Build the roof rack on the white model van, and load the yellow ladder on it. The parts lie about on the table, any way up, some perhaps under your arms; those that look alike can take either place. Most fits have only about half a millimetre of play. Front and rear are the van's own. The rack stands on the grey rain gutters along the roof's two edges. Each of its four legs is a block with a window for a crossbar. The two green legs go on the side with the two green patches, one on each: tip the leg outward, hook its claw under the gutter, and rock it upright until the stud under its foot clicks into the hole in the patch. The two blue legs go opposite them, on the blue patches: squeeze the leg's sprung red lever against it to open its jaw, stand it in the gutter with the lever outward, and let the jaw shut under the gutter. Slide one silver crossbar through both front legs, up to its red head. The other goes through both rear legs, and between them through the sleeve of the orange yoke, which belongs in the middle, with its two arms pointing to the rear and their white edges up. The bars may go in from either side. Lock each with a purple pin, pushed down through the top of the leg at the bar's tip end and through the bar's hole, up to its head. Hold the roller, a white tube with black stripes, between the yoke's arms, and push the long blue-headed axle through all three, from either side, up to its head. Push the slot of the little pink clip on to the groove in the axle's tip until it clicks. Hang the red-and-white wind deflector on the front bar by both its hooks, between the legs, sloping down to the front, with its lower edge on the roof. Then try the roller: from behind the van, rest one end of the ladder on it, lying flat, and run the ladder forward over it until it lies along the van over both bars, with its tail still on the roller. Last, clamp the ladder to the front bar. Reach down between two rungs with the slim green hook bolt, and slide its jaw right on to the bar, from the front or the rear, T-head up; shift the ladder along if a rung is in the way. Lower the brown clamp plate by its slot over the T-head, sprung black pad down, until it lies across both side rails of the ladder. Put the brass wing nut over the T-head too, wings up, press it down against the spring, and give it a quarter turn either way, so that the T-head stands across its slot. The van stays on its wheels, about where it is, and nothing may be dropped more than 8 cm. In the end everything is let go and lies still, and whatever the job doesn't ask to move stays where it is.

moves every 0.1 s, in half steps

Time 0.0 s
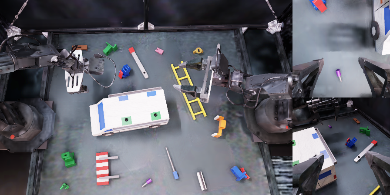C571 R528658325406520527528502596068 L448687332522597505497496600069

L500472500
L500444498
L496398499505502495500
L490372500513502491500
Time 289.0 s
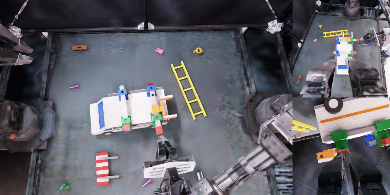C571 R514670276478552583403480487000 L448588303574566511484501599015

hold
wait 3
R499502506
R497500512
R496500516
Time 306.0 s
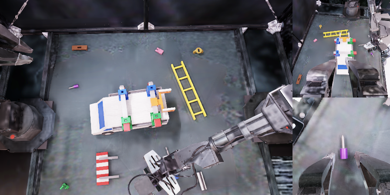C571 R506702242458586472444499583031 L448588303574566511484501599015

R504508501
hold
hold
R500502500498500500468
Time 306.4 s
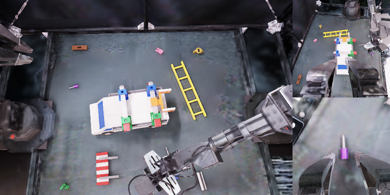C571 R506702242458586472444500583024 L448588303574566511484501599015

R500502500499500498468
R500500502500500500483
R499502504500500500488
R499500504500500500488
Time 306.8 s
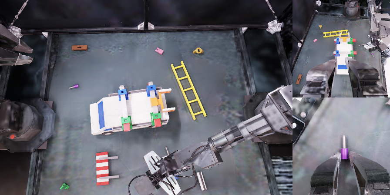C571 R506702242458586471443500582012 L448588303574566511484501599015

R499500504500502500489
hold
hold
hold
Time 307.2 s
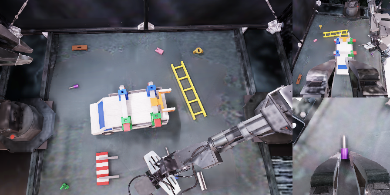C571 R506702242458586471443500582012 L448588303574566511484501599015

hold
hold
hold
R502472500
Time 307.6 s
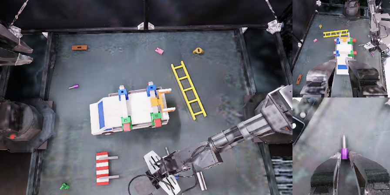C571 R506702242458586472444500583012 L448588303574566511484501599015

R501444502499500498490
R500410516492510490490
R492386531487522485490
R490390547482530479490
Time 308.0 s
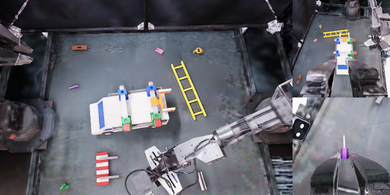C571 R507691245465589471451508587012 L448588303574566511484501599015

R491404551481532477490
R494414550481532475490
R494420548480530474490
R497424547480530474490
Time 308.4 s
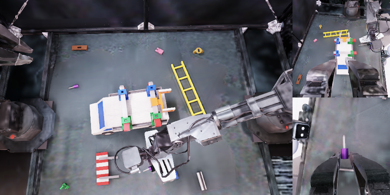C571 R508679254475591468472525593012 L448588303574566511484501599015

R494424548479530476490
R496426550481530477490
R496428549481530477490
R496430549481530475490
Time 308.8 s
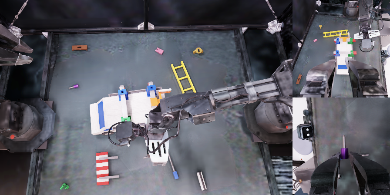C571 R508669263484591462496538593012 L448588303574566511484501599015

R496432549480530474490
R496442549480530474490
R498452549480530472490
R498454549482530473490
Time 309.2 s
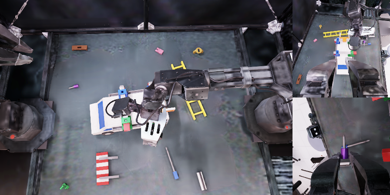C571 R508660272491589455522546586012 L448588303574566511484501599015

R498456549480530472490
R498458549480530474490
R498460549480528474490
R498462549480528474490
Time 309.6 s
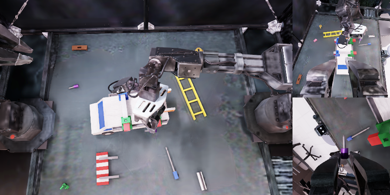C571 R508654280497584446547549574012 L448588303574566511484501599015

R498464549480528474490
R498468551482530473490
R500468551482530473490
R500470549480528474490
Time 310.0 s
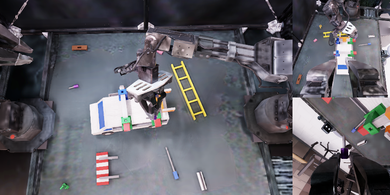C571 R508650288500579439566546559012 L448588303574566511484501599015

R500472549479528476490
R500476549480528474490
R500476551480530474490
R500478549480528474490
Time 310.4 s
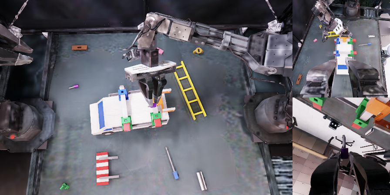C571 R508647297500571429585537537012 L448588303574566511484501599015

R500482551481528475490
R500484551481528475490
R500486549480530474490
R500486549479530476490
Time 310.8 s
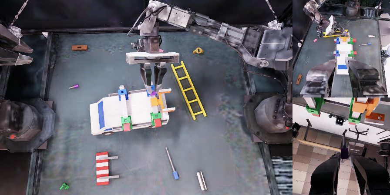C571 R508646305498564423595525518012 L448588303574566511484501599015

R500490551479530476490
R502494552481528475490
R502498552481528475490
R501512537485520484490
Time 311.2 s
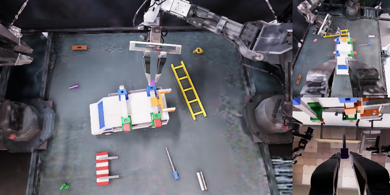C571 R508646313493556417600508497012 L448588303574566511484501599015

R500520525490512491490
R501526511493506494490
R502526507495504495490
R504520507495504497490
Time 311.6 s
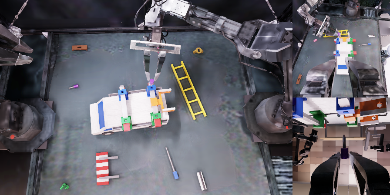C571 R508650316491553416600503491012 L448588303574566511484501599015

R504518507494504499490
R504516507
R504514507496502499490
R504514507
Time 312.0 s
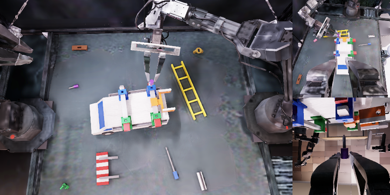C571 R508653317490552415599501489012 L448588303574566511484501599015

R505512505
R503506505
R503502503
R503500503
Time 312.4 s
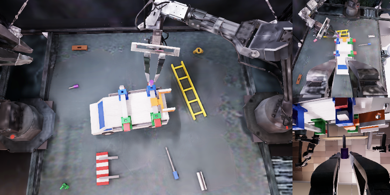C571 R507655318490552415599501488012 L448588303574566511484501599015

R505498503
R505496503
R504498501
hold
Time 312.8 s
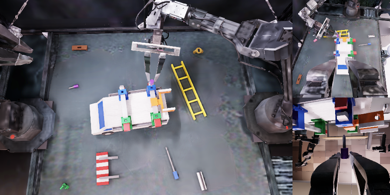C571 R508655318489552415599501488012 L448588303574566511484501599015

hold
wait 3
R500504502499500498490
R499510504497500495490
R500510502
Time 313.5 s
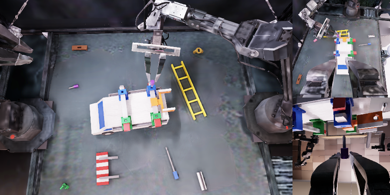C571 R508656318491551414599500489012 L448588303574566511484501599015

R497512503
R497514503
R497518503
R498522501
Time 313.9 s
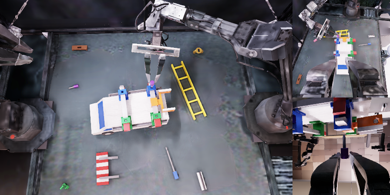C571 R508657318491550414599500489012 L448588303574566511484501599015

R500524502
R500524502
R500524502
R499524504
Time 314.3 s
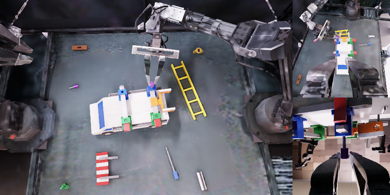C571 R508660318490550414599500489012 L448588303574566511484501599015

R500526502
R500526500
R500526500
R498522500
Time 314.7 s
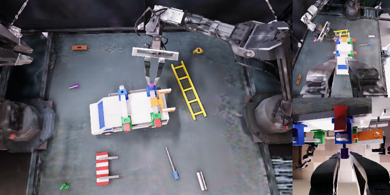C571 R508663318490550414599500489012 L448588303574566511484501599015

R498516500
R499512498
R500508498
R500508498
R498508500
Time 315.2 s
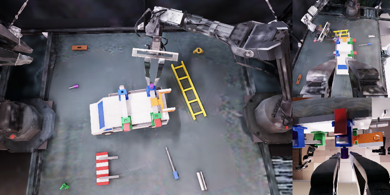C571 R508664318490550414599500489012 L448588303574566511484501599015

R500506500
R500504500
hold
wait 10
R498502500500500500514
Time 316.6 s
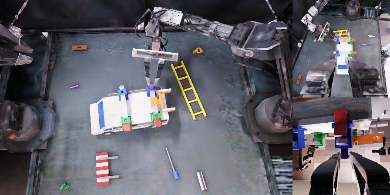C571 R508665318491550414599499489013 L448588303574566511484501599015

R500502500500500500510
R500500500500500500507
R500496500
R500494500
R500496498
R501492506
R501486513
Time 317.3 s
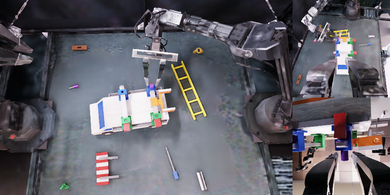C571 R508665319491550414599499489021 L448588303574566511484501599015

R503472538
R506462561
R506474553
R503488530
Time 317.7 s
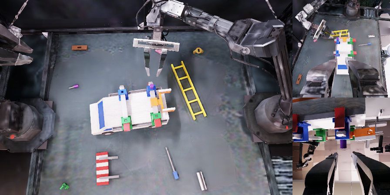C571 R509661326491550414599499489021 L448588303574566511484501599015

R500496508
hold
hold
hold
hold
